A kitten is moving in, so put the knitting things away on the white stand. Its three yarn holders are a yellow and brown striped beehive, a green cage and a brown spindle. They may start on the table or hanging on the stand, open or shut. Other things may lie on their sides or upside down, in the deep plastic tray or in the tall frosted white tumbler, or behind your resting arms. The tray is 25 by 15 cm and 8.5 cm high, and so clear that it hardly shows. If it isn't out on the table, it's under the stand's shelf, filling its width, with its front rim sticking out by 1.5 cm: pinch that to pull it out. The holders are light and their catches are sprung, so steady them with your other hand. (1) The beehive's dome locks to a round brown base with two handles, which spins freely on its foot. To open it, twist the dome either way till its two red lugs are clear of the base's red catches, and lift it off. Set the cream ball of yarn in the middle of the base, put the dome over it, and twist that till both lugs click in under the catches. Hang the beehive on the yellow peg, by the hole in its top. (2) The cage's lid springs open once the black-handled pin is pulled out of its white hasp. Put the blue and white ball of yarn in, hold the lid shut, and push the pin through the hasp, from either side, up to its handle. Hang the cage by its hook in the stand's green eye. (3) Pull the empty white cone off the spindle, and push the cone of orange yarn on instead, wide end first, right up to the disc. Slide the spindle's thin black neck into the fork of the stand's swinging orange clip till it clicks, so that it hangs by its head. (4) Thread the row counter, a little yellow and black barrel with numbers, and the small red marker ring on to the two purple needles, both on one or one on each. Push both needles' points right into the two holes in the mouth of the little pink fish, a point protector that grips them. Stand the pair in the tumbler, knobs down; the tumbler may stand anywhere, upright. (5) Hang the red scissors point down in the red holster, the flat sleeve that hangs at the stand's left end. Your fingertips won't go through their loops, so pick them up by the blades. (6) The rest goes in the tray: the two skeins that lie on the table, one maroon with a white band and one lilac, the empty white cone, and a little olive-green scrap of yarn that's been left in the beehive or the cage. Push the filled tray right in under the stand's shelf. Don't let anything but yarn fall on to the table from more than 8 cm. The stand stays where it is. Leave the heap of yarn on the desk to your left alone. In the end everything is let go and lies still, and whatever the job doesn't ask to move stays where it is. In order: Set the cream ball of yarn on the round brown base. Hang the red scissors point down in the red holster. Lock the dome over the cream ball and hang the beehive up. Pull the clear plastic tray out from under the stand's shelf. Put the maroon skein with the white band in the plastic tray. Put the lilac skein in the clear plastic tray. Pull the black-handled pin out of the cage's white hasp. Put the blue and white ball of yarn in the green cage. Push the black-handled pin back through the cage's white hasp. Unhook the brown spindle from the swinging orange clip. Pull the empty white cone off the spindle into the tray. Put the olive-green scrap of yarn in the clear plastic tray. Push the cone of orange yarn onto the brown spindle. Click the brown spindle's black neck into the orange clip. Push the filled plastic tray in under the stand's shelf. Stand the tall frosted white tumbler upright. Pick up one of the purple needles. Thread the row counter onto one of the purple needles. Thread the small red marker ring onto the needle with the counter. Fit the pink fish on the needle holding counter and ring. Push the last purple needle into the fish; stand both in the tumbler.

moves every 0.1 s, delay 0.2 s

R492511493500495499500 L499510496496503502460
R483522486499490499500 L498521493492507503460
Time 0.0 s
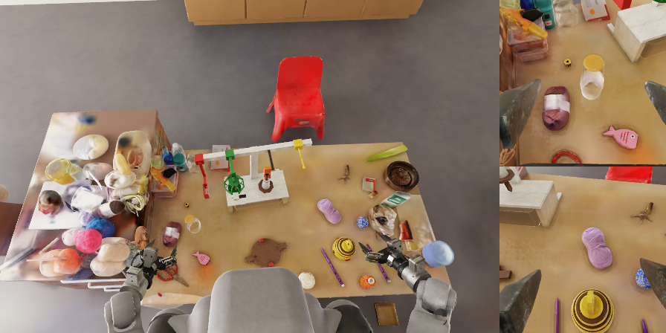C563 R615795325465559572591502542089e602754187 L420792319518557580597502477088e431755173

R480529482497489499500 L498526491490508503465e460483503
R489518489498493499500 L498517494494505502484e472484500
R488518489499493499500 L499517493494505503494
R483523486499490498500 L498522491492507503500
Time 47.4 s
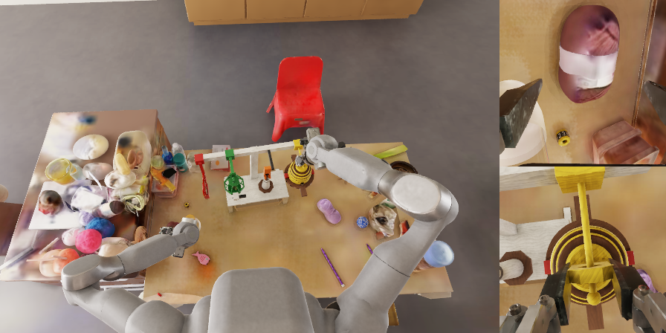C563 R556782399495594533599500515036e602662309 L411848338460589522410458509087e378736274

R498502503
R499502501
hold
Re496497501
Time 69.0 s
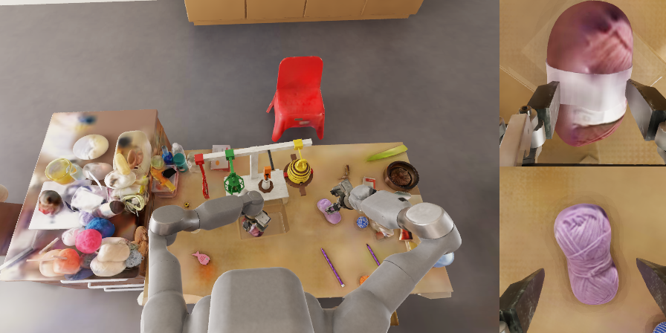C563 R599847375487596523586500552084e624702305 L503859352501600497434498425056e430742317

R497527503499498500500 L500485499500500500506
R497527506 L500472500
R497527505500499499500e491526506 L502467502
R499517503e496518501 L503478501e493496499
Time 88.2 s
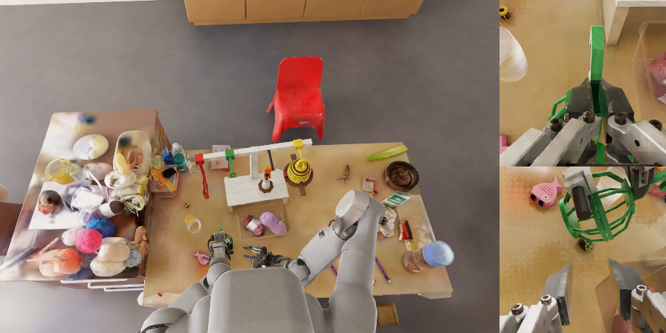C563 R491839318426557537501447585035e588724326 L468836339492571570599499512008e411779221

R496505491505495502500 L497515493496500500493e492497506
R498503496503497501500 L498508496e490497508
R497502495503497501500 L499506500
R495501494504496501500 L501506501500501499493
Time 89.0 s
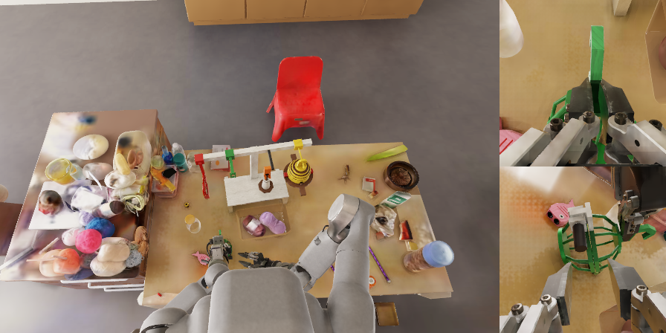C563 R487840311419549532493437577035e584730326 L466846336493575566599499512008e408778223

R497501499503498501500 L501503501e497500507
R497501497503498501500 L501503501e497500507
R499501498 L500502501
hold
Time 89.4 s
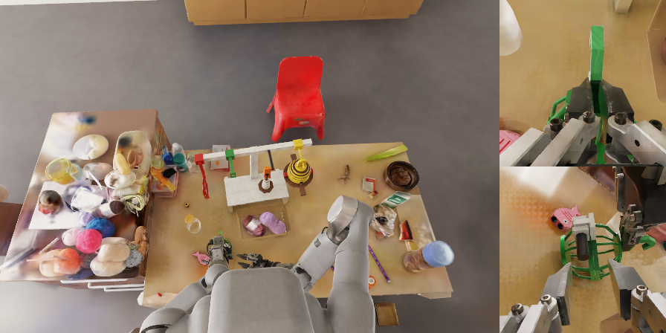C563 R486840309417546531491434575035e584731326 L466847336493574566599499512008e408778223

hold
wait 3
R492505504
R485509505
R482509504
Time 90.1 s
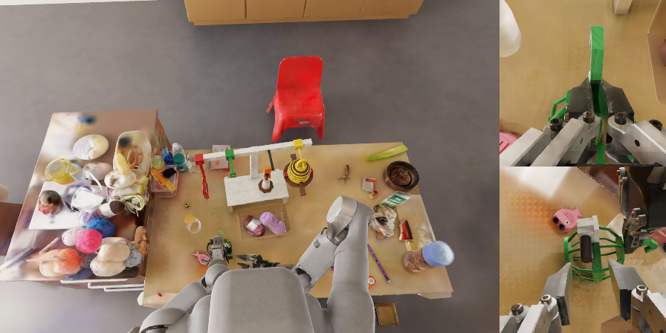C563 R485841310417546531491433574035e583733325 L466847336493574567599499512008e407778224

R489505502e503508496
R491504502e506507496
R493504504
R492504504
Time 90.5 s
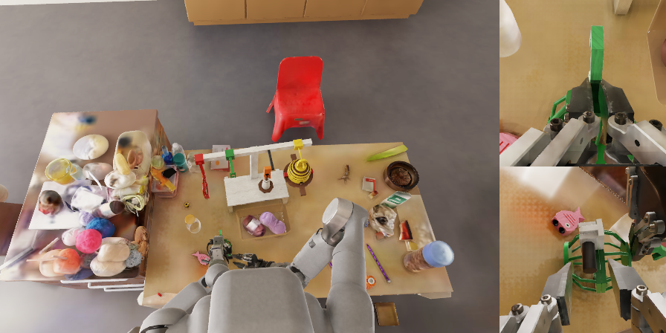C563 R480844311417546531490433574035e581735325 L466847336493574567599499512008e407778224

R493504502
R493503501
R494503501e506506496
R493502501e507507495
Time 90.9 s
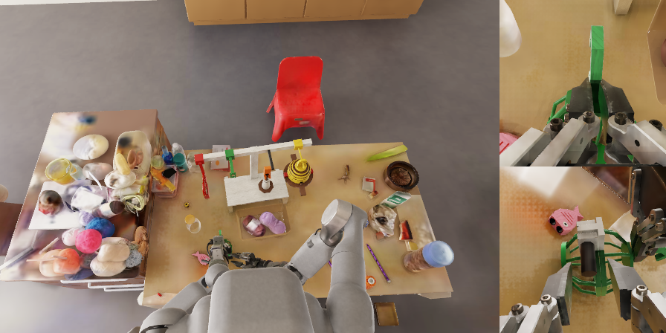C563 R478846313417546531491433574035e581737324 L466847336493574567599499512008e407778224

R496503504
R497502502
hold
hold
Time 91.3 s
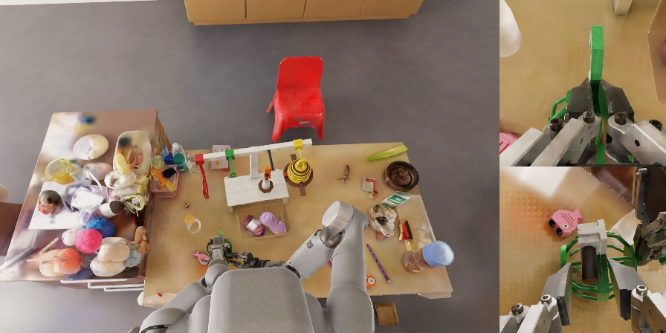C563 R476847313417546531491433574035e582739323 L466847336493574567599499512008e407778224

hold
hold
R499500500500500500466
R499500500500500500466
R500500500500500500477
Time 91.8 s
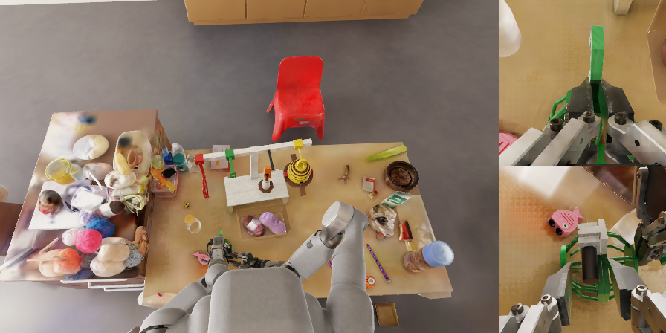C563 R476847313417546531491433574024e581739323 L466847336493574567599499512008e407778224

R500500500500500500487
R500500500500500500487
R500500500500500500487
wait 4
R509500502
R518500503
R525501504
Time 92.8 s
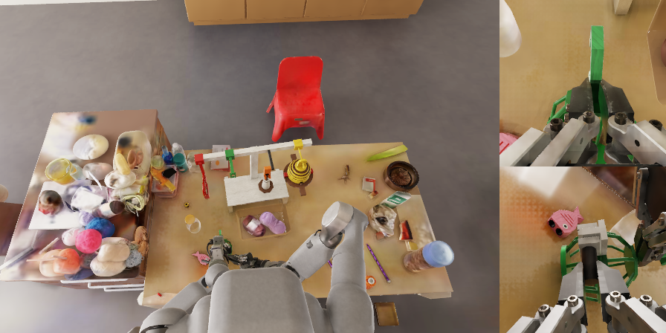C563 R476847313417546531491433574014e582739323 L466847336493574567599499512008e407778224

R525500504
R531501505498502499490e527492494
R537503507496503499490e533490492
R532502508496503499490
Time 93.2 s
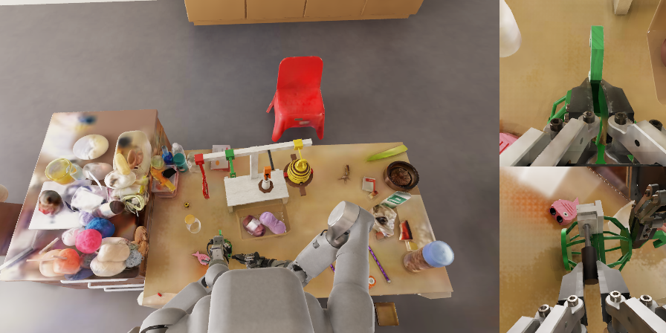C563 R486847314417546531491434575014e588736322 L466847336493574567599499512008e407778224

R531504510492505498490
R533506512487507497490
R525505510491505498490 Le498500505
R524503510492505498490e523490491 L499499503492500499493e500503516
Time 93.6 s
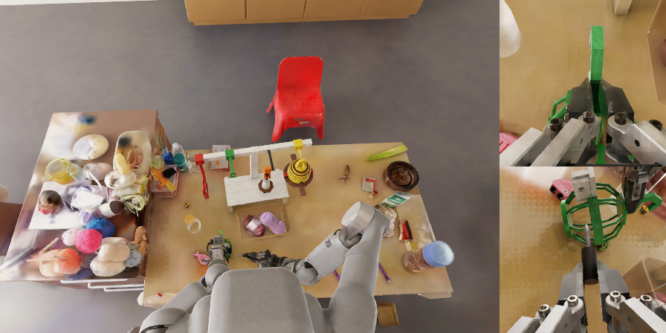C563 R499850317420552530495445583014e598732319 L466847336493574567599499512008e407778225

R531507510487507497490e528488488 L499497506484500498493
R524503513491507499490 L500493509490500499493
R522502513492506499490 L500488515492499498493e499503529
R529505512488507498490 L501491510486499497493e499503538
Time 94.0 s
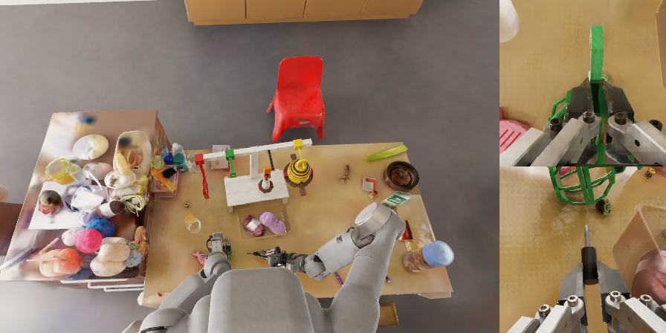C563 R509852320424558528500457590014e606727316 L466848337493584554599500511008e408780232

R525504512492505498490 L498488515493500499493
R526505512492505498490e516491491 L498490515492500498493
R531507511488507498490e519490488 L500495508485500497493e494495544
R525503514492506498490 L498492514492499499493e487490541
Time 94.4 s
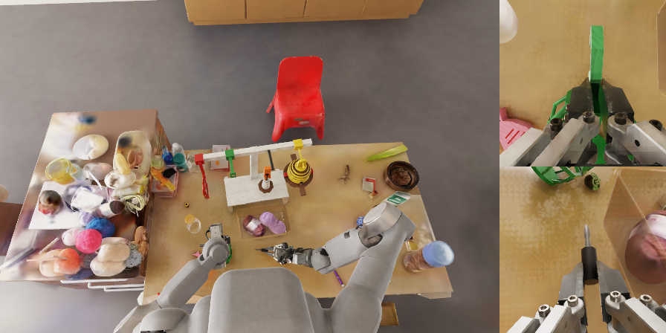C563 R520855323427565522508475597014e611723314 L466848337497595532599499511008e408780245

R523502514492506498490 L495493514493498500493
R529505513488507498490 L500498505487497497493
R526504512492505498490 L499497508492497498493e494489531
R525508512493505498490e511499491 L497496507496492500493e486483530
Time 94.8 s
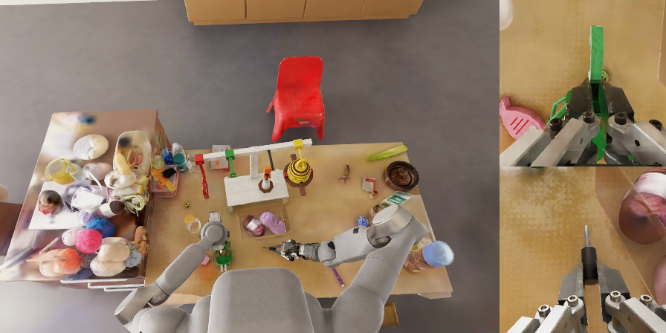C563 R529857326430569518515489598014e615721311 L466848339499598517599499514008e407777257

R528513510489507498490e511503490 L497497502494486499493
R523510511493506498490 L498497503496491499493
R510515506 L497497502498490500493e489485516
R502523501 L498498497497484499493e487483516
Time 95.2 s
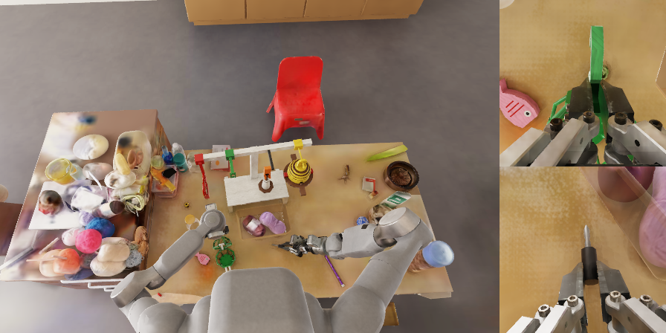C563 R538861330433573515522500598014e618721309 L464847339498600509596499528008e403772268

R501517499 L498499496497483498493
R500506500 L499500494497483497493
Re504502496 L501500492496482497493e492491504
Re505502495 L501501491496482497493e491490503
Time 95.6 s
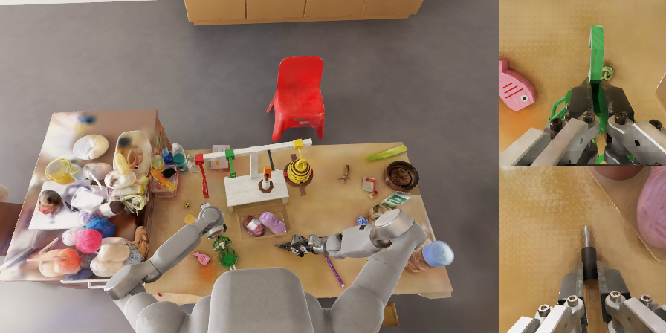C563 R539866330434573515522500597014e616725309 L462848337499600503586499551008e399767271

L501501491497483496493
R502500500 L502501490496483495493
R502500500 L504502488495483494493e490493494
R502500500 L504503488495483492493e487489495
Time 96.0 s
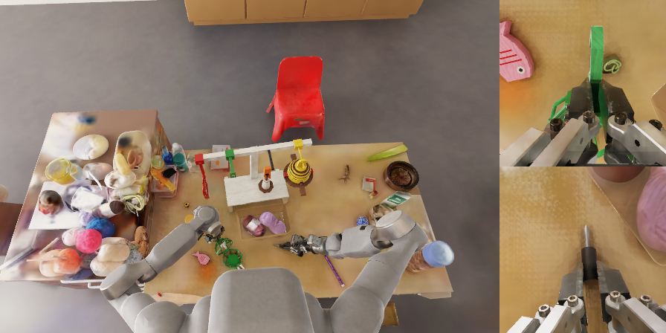C563 R538866330433573515522500597014e617725308 L462849332504600496569500572008e396765270

L501503491496486492493
L503503493496489493493
L504502494497491494493
L504502495498493495493e493494495
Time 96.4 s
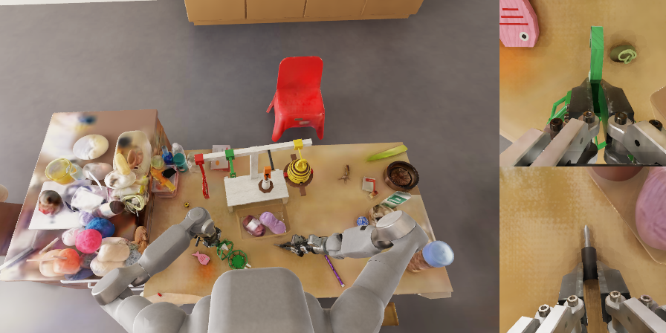C563 R539866330434573515523500597014e617725308 L463851326517598490552500585008e392762267

L503501496499494495493e493493496
L503501497499495496493
L504501497499495496493
L504501497499495496493
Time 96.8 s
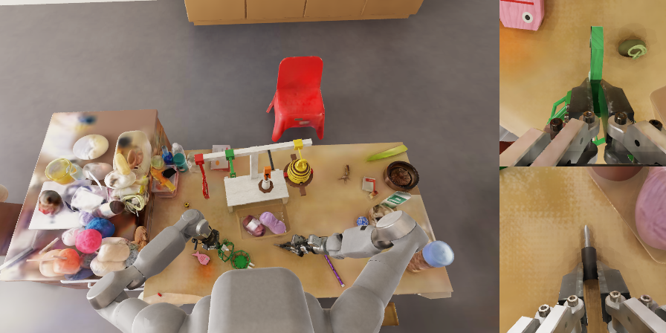C563 R539866330434573515523500597014e617725308 L464853324525596489544499590008e390761264

L503500497499496497493
L502499499
L502498500
L502498501
